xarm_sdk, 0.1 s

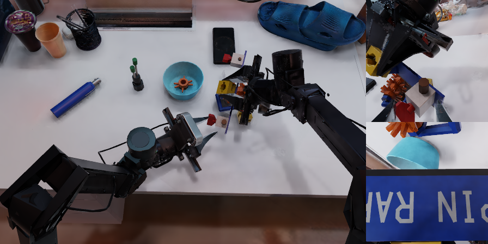R 478 -66 139, 39 74 -55, -91 20 -37, 34. L 378 -27 121, 54 -84 -9, -83 -51 -23, 35. Camera 17 -3 843, 46 5 -89, 5 -100 -3
right.set_servo_cartesian([478.3, -66.5, 139.0, -145.6, 48.7, -75.2])
right.set_gripper_position(330)
left.set_servo_cartesian([377.7, -27.1, 120.5, -111.4, -75.4, -126.4])
left.set_gripper_position(337)

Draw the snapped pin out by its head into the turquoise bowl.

right.set_servo_cartesian([484.7, -66.9, 131.8, -146.4, 47.8, -78.2])
right.set_gripper_position(225)
left.set_servo_cartesian([378.8, -30.1, 116.3, -110.1, -74.5, -127.3])
left.set_gripper_position(351)
